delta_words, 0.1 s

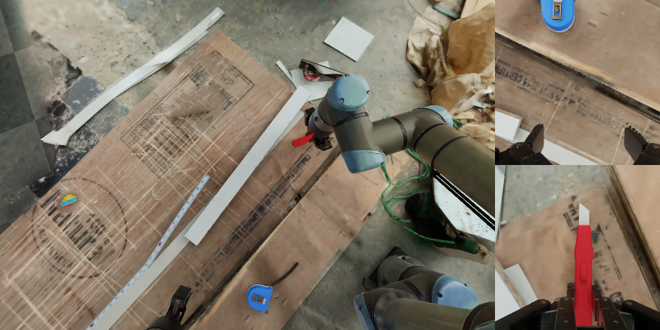R 203 791 229, 0 100 -1, 38 -1 -92, 20. L -161 670 -243, 0 100 0, -29 0 -96, 87. Camera 842, 0 99 17, 100 0 0

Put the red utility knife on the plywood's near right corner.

R left 12 down 23 near 15 tipright 1 close 20 L open 1
